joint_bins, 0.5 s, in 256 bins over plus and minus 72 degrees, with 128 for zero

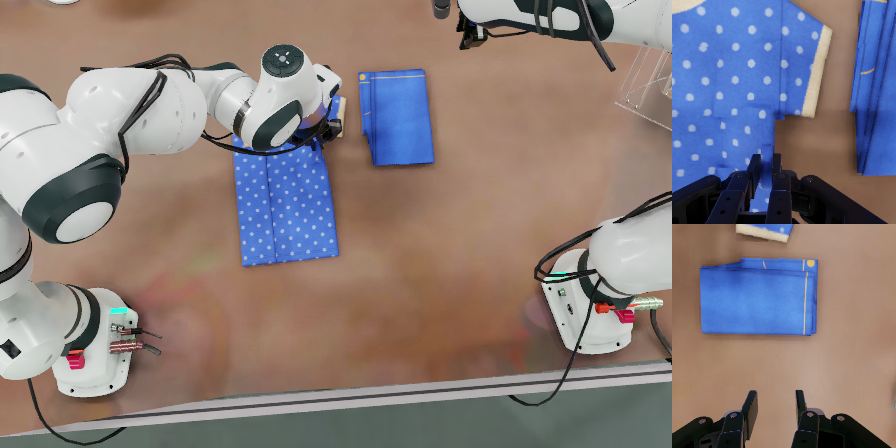R joints -3 3 29 -122 0 124 -64, 486 -291 240, 0 0 -100, 100 2 0, 38. L joints -56 28 1 -118 -11 151 -48, 353 23 66, 1 -13 -99, 2 -99 13, 12. Camera -153 14 1202, 27 -2 -96, -8 -100 -1

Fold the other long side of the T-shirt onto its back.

128 128 128 128 128 128 128 115 128 128 128 128 128 128 128 0
